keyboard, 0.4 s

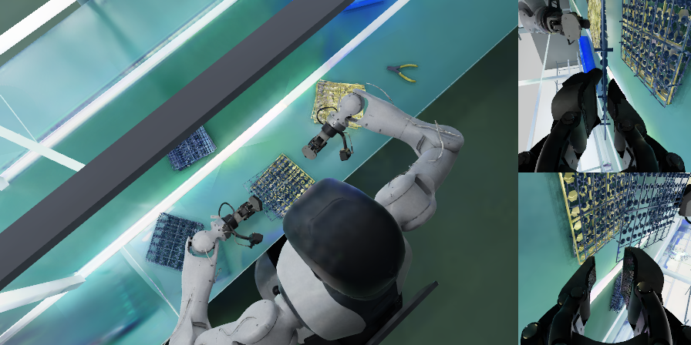R 186 1289 292, -56 55 -62, -37 -84 -40, 25. L -4 1276 111, 76 26 59, -21 96 -16, 4. Camera 1394, 0 99 17, 100 0 0

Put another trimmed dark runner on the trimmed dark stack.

L> a11 r1 s8 q1 x4
